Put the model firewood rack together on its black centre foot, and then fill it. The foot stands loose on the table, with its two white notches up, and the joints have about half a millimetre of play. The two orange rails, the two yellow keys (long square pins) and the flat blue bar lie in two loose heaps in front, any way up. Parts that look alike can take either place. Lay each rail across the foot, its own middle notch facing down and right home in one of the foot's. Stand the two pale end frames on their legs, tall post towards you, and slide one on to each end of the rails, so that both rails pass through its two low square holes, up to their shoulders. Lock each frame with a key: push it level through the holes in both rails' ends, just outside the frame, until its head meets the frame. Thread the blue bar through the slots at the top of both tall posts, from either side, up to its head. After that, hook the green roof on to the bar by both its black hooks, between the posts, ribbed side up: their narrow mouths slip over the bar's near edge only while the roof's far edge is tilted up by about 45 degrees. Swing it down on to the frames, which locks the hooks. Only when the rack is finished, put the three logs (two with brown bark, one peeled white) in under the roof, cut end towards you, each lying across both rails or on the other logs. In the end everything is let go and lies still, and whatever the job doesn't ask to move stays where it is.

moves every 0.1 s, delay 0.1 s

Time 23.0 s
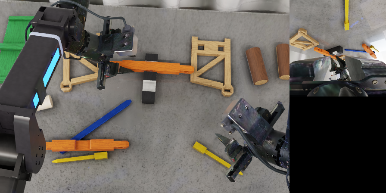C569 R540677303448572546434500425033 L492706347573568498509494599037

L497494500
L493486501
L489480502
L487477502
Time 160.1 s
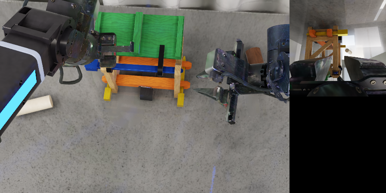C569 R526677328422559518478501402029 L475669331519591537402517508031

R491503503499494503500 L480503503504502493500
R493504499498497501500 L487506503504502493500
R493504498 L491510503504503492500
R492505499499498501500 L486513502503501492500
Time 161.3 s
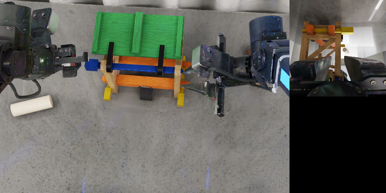C569 R520680331419557512486502401029 L463679331539583540408538510031

R493507498 L499499501
R496505499 L498499501
R498504499
R500503499
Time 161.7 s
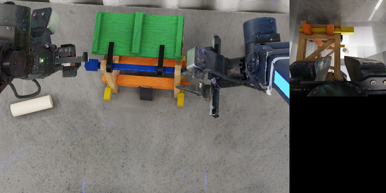C569 R518681331419557512487501401029 L463678331539583540408538511031

R500503498
R500503498
R500503498
R500503499
hold
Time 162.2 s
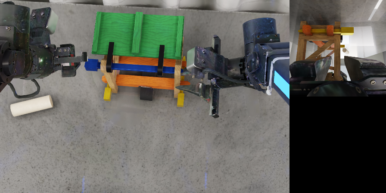C569 R518682331419557512486501401029 L463678331539583540408538511031

hold
hold
hold
R500499500500500500470 L500500500500500500470
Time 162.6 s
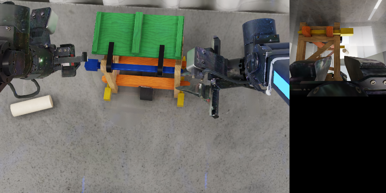C569 R518682331419557511486500401029 L463678331539583540408538511030

R500500500500500500470 L500500500500500500470
R500500500500500500484 L500500500500500500484
R500500499500500500486
R500500499500500500486
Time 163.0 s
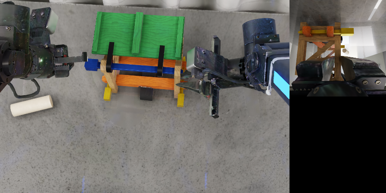C569 R518682331419557511486500401014 L463678331539583540408538511000

R500500500500500500486
R499499500
R499498500
R500498499499500499490
R501498499
R502500499
R503501499500500500490
R504502499501500502490
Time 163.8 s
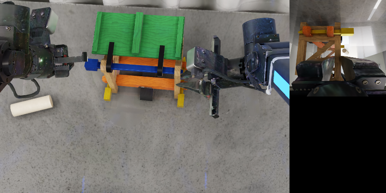C569 R518682331419558511486500401014 L463678331539583540408538511000

R505504500
R505505500501500503490
R505507500501500503490
R506509500501500503490
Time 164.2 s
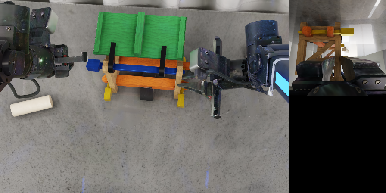C569 R519682331417554511487500401014 L463678331539583540408538511000

R506510500501500503490
R504509500
R503508500
R503507500
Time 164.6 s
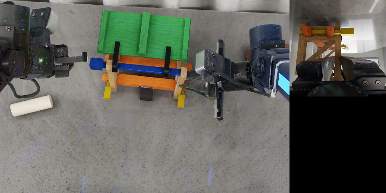C569 R520683331414549511487500401014 L463678331539583540408538511000

R502507499
R502507500
R502506500
R502505500
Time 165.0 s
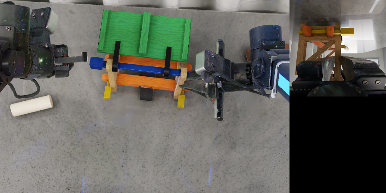C569 R520684331414549512487500401014 L463678331539583540408538511000

R502505500
R502504500
R502504500
R502504500
R502504500
R502504500
R502504500
R502504500
R501503500
R501503500
R501503500
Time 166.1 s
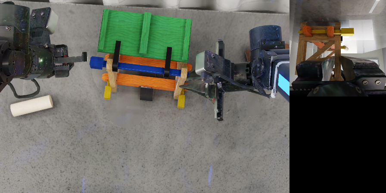C569 R520684331414549512487501401014 L463678331539583540408538511000

R501503500
R501502500
R501502500
hold
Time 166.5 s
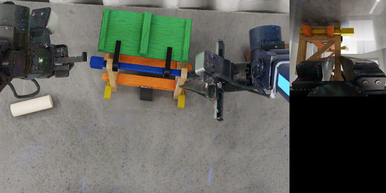C569 R520684331414550512487501401014 L463678331539583540408538511000

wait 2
R499500500499501498490
R498498500499501496490
R497496500499501494490
R496495500499500494490
R495494500499500494490
